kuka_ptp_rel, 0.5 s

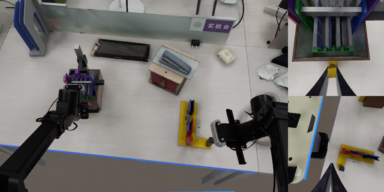R joints -9 80 69 -88 -38 -107, 215 -231 173, -4 63 -78, 100 6 0, 0. L joints -9 88 55 -22 -5 -9, 382 251 82, 55 -1 -83, -1 -100 1, 16. Camera 1 0 953, 44 0 -90, -1 -100 -1

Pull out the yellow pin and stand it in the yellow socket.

L: PTP_REL {A1 0.01, A2 1.20, A3 -1.95, A4 3.15, A5 0.02, A6 0.01}
L: GRIP(0.0)
